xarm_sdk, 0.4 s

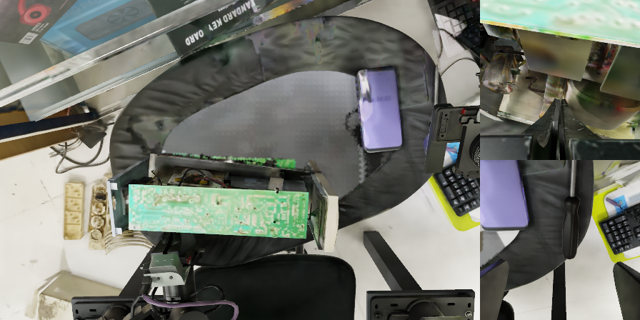R 368 -305 138, 33 0 -94, 2 -100 1, 86. L 247 158 61, 98 8 -18, 9 -100 4, 0. Camera 467 -13 784, -18 7 -98, -5 -100 -6
right.set_servo_cartesian([368.3, -305.2, 137.7, 179.5, -19.3, 1.1])
right.set_gripper_position(843)
left.set_servo_cartesian([247.3, 157.8, 60.6, 166.0, -79.5, 18.8])
left.set_gripper_position(0)

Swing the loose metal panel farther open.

right.set_servo_cartesian([368.3, -305.2, 137.7, 179.5, -19.4, 1.1])
right.set_gripper_position(850)
left.set_servo_cartesian([225.4, 171.9, 49.2, 188.9, -72.5, -5.3])
